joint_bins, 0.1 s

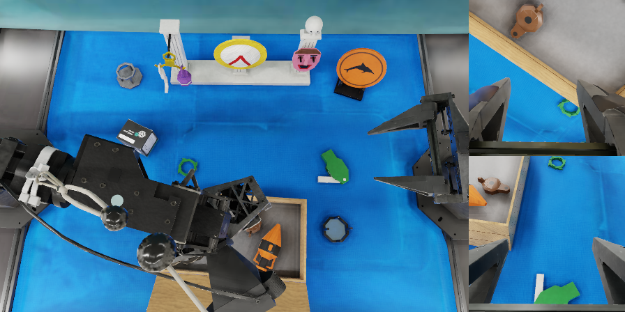R joints -9 -62 69 20 24 -29, 12 -221 204, 1 88 -48, 99 5 10, 66. L joints -14 13 -4 5 72 44, -92 15 179, 5 -17 -98, -51 84 -18, 51. Camera -137 -2 687, 28 1 -96, 2 -100 -1

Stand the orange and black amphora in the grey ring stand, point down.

129 129 130 126 126 131 244 128 141 112 127 137 153 184
